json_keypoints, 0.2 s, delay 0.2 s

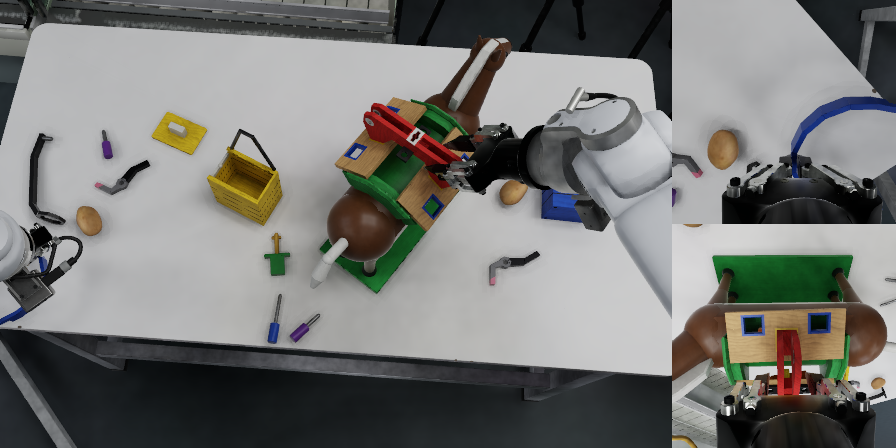R 589 -166 270, 38 52 -77, -81 59 0, 41. L 497 455 56, 26 22 -94, -67 74 -1, 6. Camera 184 -41 1081, 35 1 -94, 4 -100 0
{"right": {"points": [544.3, -228.3, 362.1, 613.9, -183.6, 270.0, 564.7, -148.0, 270.1]}, "left": {"points": [466.2, 429.2, 168.8, 488.6, 464.8, 55.7, 505.9, 445.8, 56.0]}}

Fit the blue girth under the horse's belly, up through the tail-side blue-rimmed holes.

{"right": {"points": [544.2, -228.3, 362.0, 614.2, -183.9, 270.0, 564.5, -147.8, 270.1]}, "left": {"points": [485.6, 392.7, 192.9, 514.5, 418.4, 78.8, 528.6, 404.5, 81.0]}}
